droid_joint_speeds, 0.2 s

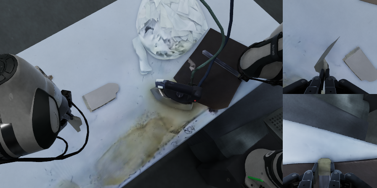R joints -11 10 -18 -160 15 169 120, 316 -505 16, 0 0 -100, -27 96 0, 27. L joints 11 10 -26 -127 6 136 -65, 525 166 161, 0 0 -100, 71 -71 0, 7. Camera 270 55 813, 27 -18 -95, -57 -82 0

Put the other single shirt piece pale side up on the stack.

[0.00, 0.00, 0.00, 0.00, 0.00, 0.00, 0.00, 1.00, -0.11, 0.23, -0.01, 0.17, 0.16, 0.04, -0.21, 1.00]
